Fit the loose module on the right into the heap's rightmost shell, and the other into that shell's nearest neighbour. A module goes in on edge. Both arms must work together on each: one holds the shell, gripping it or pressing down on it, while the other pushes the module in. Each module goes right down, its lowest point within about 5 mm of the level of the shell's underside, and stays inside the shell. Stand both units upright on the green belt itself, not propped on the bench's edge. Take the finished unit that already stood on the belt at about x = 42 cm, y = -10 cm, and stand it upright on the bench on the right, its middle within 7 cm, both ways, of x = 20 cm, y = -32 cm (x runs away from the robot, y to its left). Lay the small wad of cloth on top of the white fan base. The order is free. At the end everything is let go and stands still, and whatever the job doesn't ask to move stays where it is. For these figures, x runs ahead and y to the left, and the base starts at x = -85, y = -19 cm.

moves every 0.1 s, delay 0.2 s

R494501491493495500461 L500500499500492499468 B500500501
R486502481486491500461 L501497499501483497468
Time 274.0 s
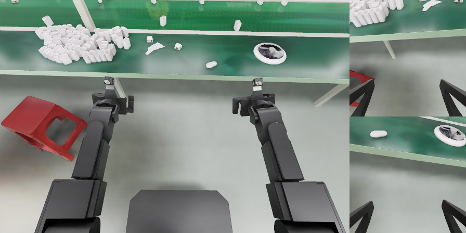C560 R574630347509555583598482501099e581605230 L441629348494554584599511500099e434606231

R484495478485488500474 L509497498501480494481
R481496474483486500495 L511498498501479494500
R481498472482486499500 L505497498502477495500
R481498473482487500500 L505495501502477495500
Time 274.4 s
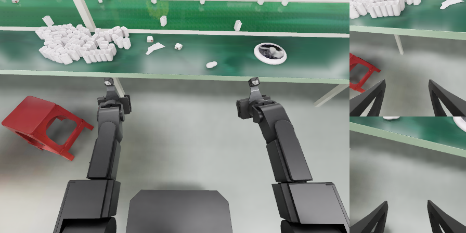C560 R569631340499572570597485517057e584603230 L439630346475555580597510523065e444607231

R478497476483486500500 L508496502502478495500e527498522
R476496478483486499500 L508498501501478495500e520496524
R472492482485486498500 L512499501500482497500
R467491483487485498500 L513497500501480496500
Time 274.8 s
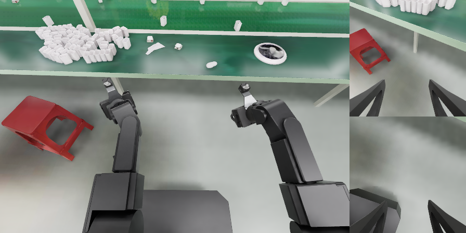C560 R562633328489588547593493536058e589602230 L438629343453555569584505553066e457608235

R457493480488484495500 L518499494501481494500
R468495489495490497500e500498515 L512499497500490497500e501497515
R477494500501495501500e502498509 L507501501e481500510
R477495490496491496500 L503496500501496502500
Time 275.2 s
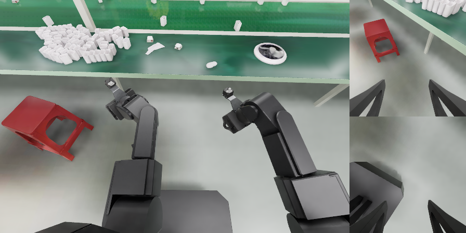C560 R550632318488597521584499554058e590600237 L442628340437558552564501577066e468606242

R461496482492487492500 L514495477501495500500
R449494480493479488500 L535494464501502498500e504506469
R447493481492479489500e506443599 L541498450501505497500e497508455
R447495478491479489500e480446593 L536499448500507500500
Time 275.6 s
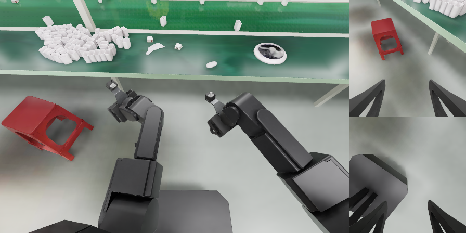C560 R540632314489599513580501560058e597595248 L442627337433556548560503580066e466606243

R470497488496486492500 L516494470501503500500
R486499496500493498500 L508495491e498501492
R498505495 L503494502e497500504
R500505496 L504493505
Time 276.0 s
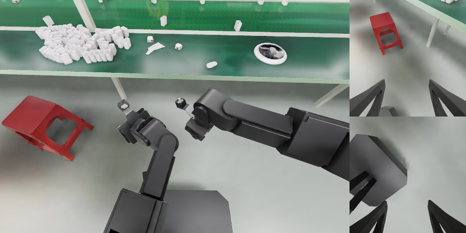C560 R521629308500600501564499577058e595575281 L455628318437558551565503576066e466608226

R500505496 L500494505
R500505496 L500494505
R500504496 L500495505
R500503497 L500497503
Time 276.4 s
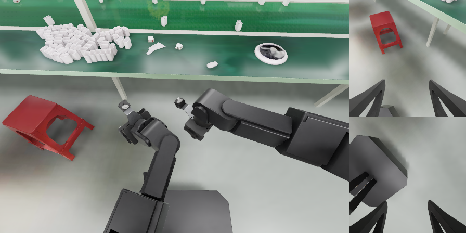C560 R521629308500600501564499577058e595575281 L456628318438559551565502576066e466608226

hold
hold
hold
B505499501
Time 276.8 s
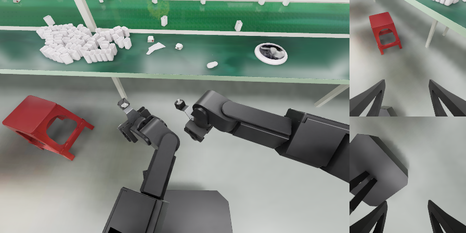C560 R521630307500600500564500577058e595576281 L456627319438558552565501576066e465608228

B510498502
B514498503
B518497503
B520496503
B521496503
B521496504
B521496504
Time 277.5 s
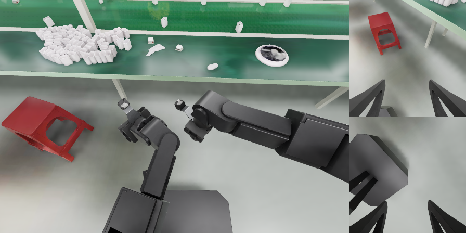C561 R522630307500600500563500578058e597576281 L457627319437558552564501576066e467608227

B520496504
B520496504
B520495504
B520495504
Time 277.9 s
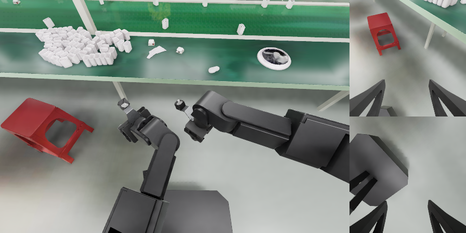C561 R521633306500600500563500577058e595578280 L455630318438558552565501576066e465611227

B521495504
B521496504
B521496504
B521496504
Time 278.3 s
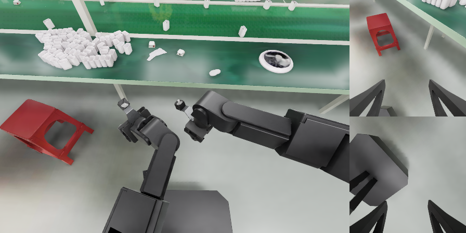C560 R523632311500600500564500577058e597577285 L458628324438558553565501576066e467609232

B520496504
B520496504
B520496503
B520495504
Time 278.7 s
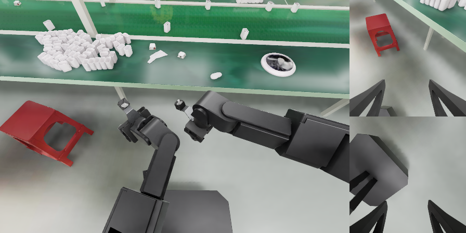C561 R520634303500600500564500577058e594580277 L455631315438558552565501576066e464612224

B521495504
B521495504
B521496504
B521496504
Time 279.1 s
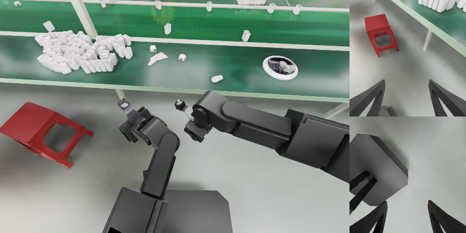C559 R523629308500600500564500577058e596574281 L457626321438558553565501576066e466607229

B520496504
B520496504
B520496504
B520496504
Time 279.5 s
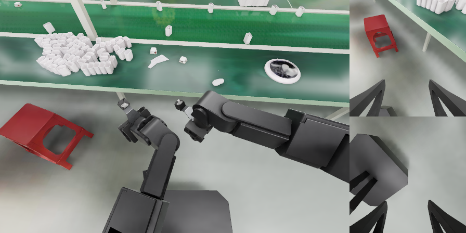C560 R523630309500600500564500577058e597576282 L458627321438558552565501576066e467608229

B521495503
B521495504
B521495504
B521495504
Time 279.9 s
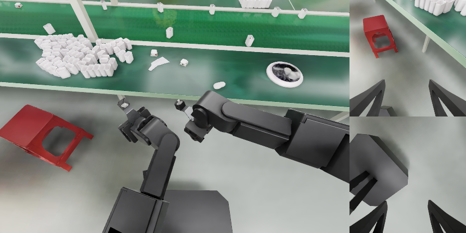C561 R519634306500600500563500577058e593580280 L454631318438558552565501576066e464612226

B520496504
B520496504
B520496504
B520496504
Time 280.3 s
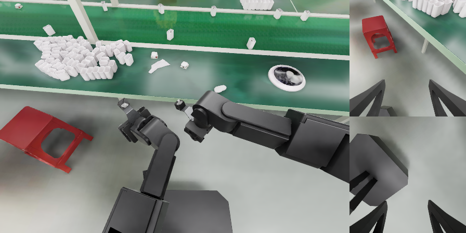C560 R521630305500600500564500577058e595576278 L456627317438558552565501576066e465608225

B520496504
B521495504
B521495504
B521495503
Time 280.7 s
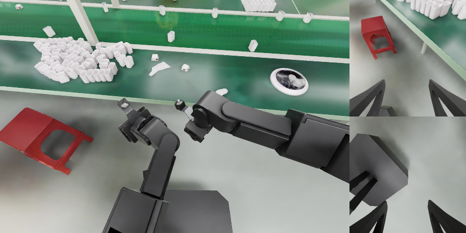C561 R521631307500600500563500577058e595576280 L456628319438558552565501576066e466609227

B521496504
B520496504
B520496504
B520496504
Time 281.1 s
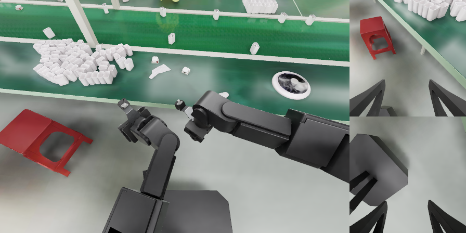C560 R521630307500600500565500576058e595576280 L456627321438558553566501575066e465608229

B520495504
B520495504
B520495504
B521496504
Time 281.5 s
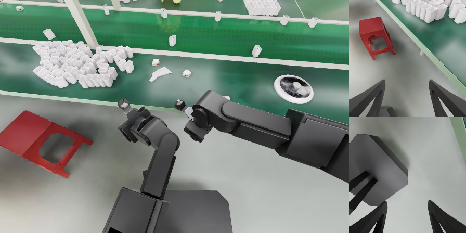C560 R523625308500600500563500578058e598571282 L458622319437558552564501577066e469603228

B521496504
B521496504
B521496503
B520495504
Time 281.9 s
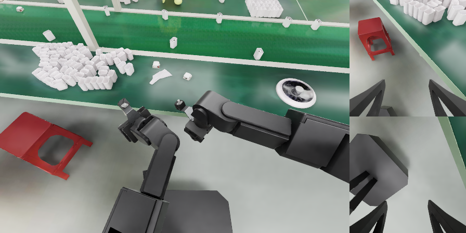C560 R521632307500600500563500577058e595577281 L456628319438558552565501576066e466609228

B520495504
B520495504
B520496504
B520496504
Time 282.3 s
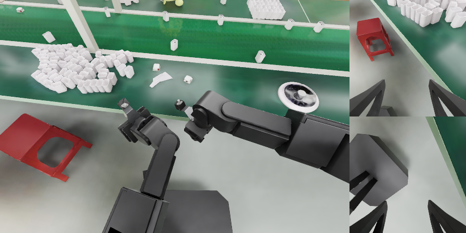C561 R521629310500600500564500577058e595575283 L456626323438558553566501575066e465607231

B520496504
B520496504
B521495504
B521495504
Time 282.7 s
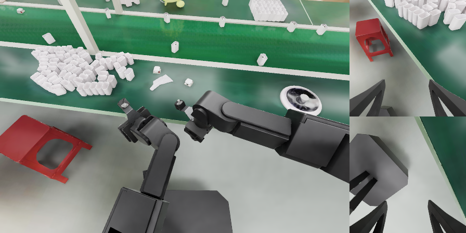C560 R523627307500600500563500577058e597572281 L458624319438558552565501576066e468605228

B521495504
B521496504
B520496504
B520496503
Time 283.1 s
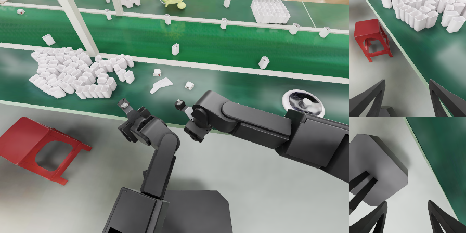C560 R520631308500600500563500578058e595576282 L455627319437558552564501577066e465608228

B520496504
B520495504
B520495504
B520495504
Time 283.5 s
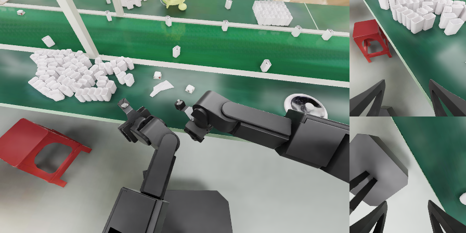C560 R522633305500600500563500577058e596578279 L457629317438558552565501576066e467610226

B521495504
B521496504
B521496503
B520496504
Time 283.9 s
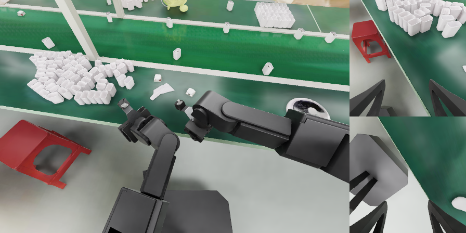C560 R520630308500600500563500578058e595575282 L455627320437558552564501577066e465608228

B520496504
B520496504
B520495504
B520495504
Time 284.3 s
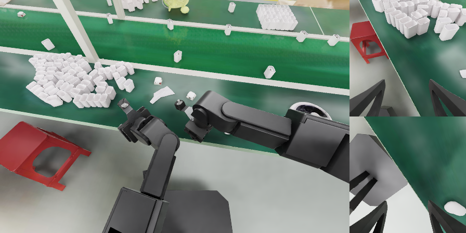C561 R521632306500600500564500577058e595578280 L456629319438558553565501576066e465610227

B520495504
B520496504
B521496504
B521496504
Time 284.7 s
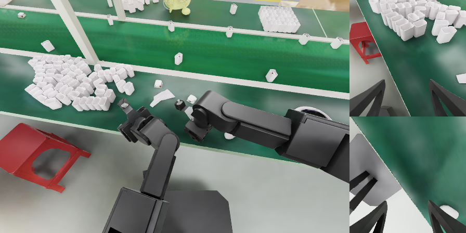C560 R525628310500600500564500576058e598573282 L460625322438558553566501575066e468606231

B521496504
B521496503
B520496504
B520496504
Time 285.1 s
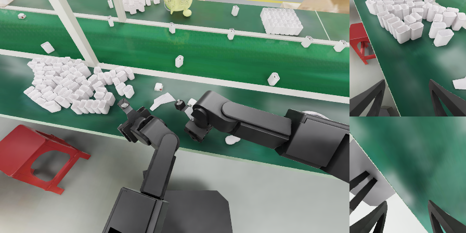C560 R522631308500600500564500577058e596576282 L457628320438558552565501576066e467609229

B520496504
B520496504
B520496504
B520496504
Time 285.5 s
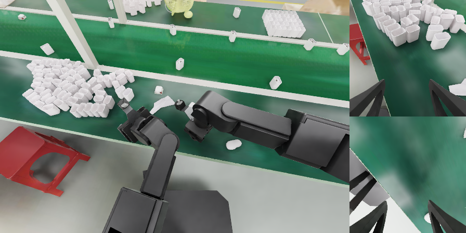C560 R523631311500600500562500578058e597576286 L458628322437558551564501577066e469609231

B520496504
B520496504
B521496504
B521496503
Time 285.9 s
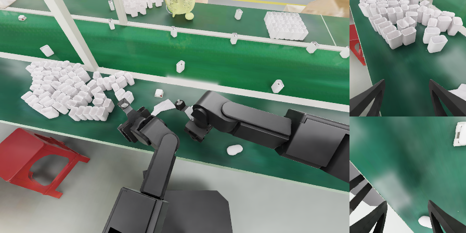C562 R522633305500600500564500577058e596579278 L457630317438558552565501576066e466611225

B521496503
B521496504
B520496504
B520496504
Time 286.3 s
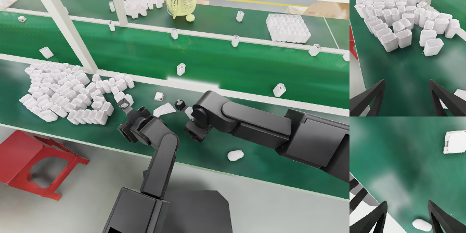C561 R525630307500600500563500577058e599575281 L460626319438558552565501576066e469607227

B520496504
B520496504
B520496504
B521497504
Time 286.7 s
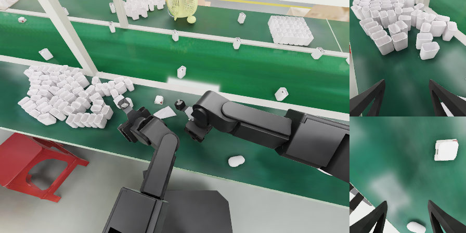C560 R519629310500600500563500577058e593574284 L454626322438558552565501576066e464607230

B521497504
B521497504
B521497504
B520497504
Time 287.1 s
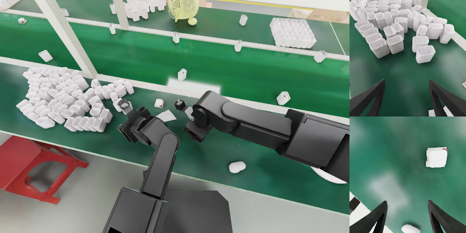C560 R522630303500600500563500577058e596576276 L456627315438558552565501576066e466608223

B520497504
B520497504
B521498504
B521498504
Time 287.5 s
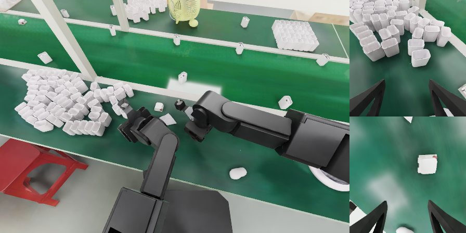C560 R518630307500600500563500578058e593575281 L453627318437558552564501577066e464608227

B521498504
B521498504
B521498504
B521498504
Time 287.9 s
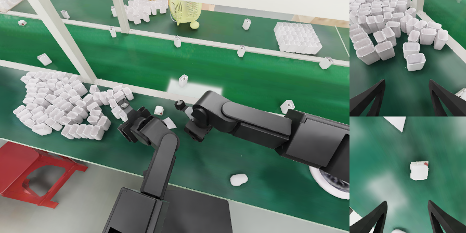C560 R524630311500600500563500578058e598575285 L458627323437558552564501577066e469608231

B521498504
B521498504
B520498503
B520498504
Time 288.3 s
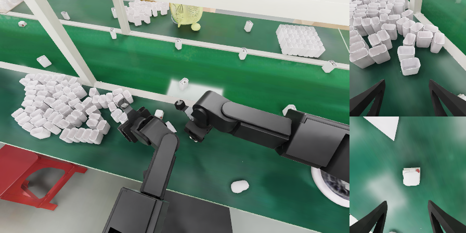C560 R522634311500600500563500578058e596579285 L456630322437558552564501577066e467611231

B520498504
B521498504
B516499503
B511500501
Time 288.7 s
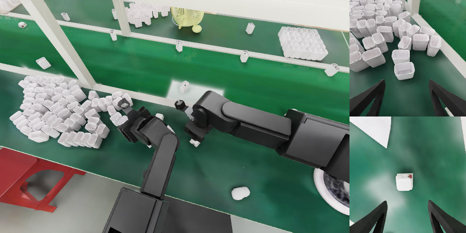C560 R524628308500600500564500577058e598574282 L459625320438558552565501576066e468606229

B507500501
hold
hold
hold
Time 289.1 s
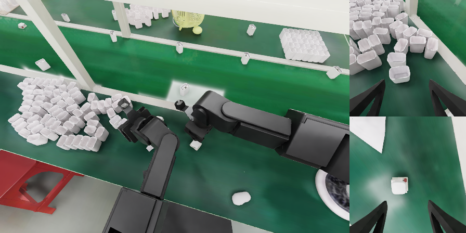C560 R521632307500600500564500577058e595577281 L456629320438558552565501576066e465610228

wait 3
R499501500
Re499488512
R500502500e500484516
R498508502501498497500
R493516501
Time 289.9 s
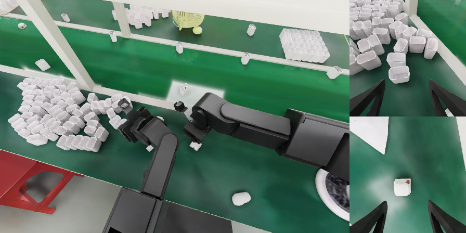C560 R519633306499600499563501577058e594576282 L456629320438558552565501576066e465610228

R493517496
R489516494e488494512
R490519493e488492513
R494516497
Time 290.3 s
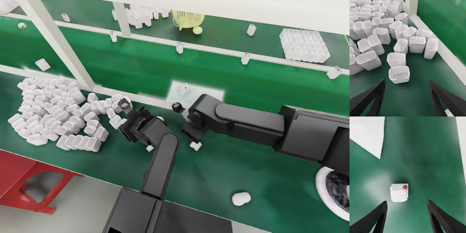C560 R519636308502600501563498578058e592575285 L456629320438558552565501576066e465610228

R493509504
R495508502
R497509500e493492510
R497510498e493491510
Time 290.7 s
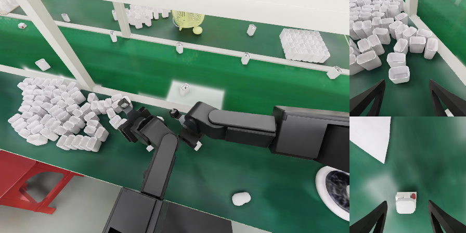C560 R516642306501600500563499578058e589574288 L456629320438558552565501576066e465610228

R499507502
R497506504
R498506503
R497504500
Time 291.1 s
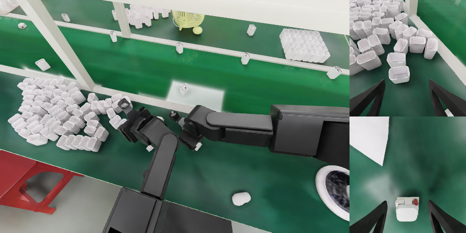C560 R516646305501600500563499578058e587573290 L456629320438558552565501576066e465610228

R497503499e496496505
R496502498e496496505
R497500500
R497498504
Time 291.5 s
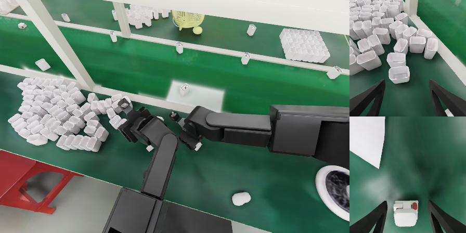C560 R516647305501600500563499578058e587573290 L456629320438558552565501576066e465610228

R497498503
R498499502
hold
hold
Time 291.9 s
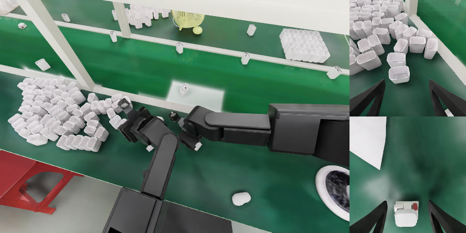C560 R516647306501600500563499578058e586572291 L456629320438558552565501576066e465610228

hold
hold
hold
R500500500501499500465
R500500500500499500465
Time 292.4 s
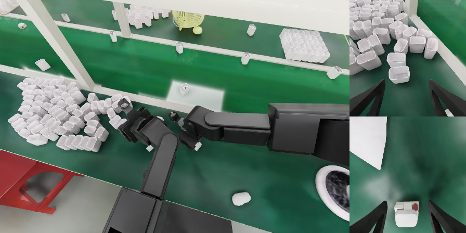C560 R516647306501600500563499578058e586572291 L456629320438558552565501576066e465610228

R499500500500500500478
R500500501501500500491
R499500500500500500491
R500500499500500500491
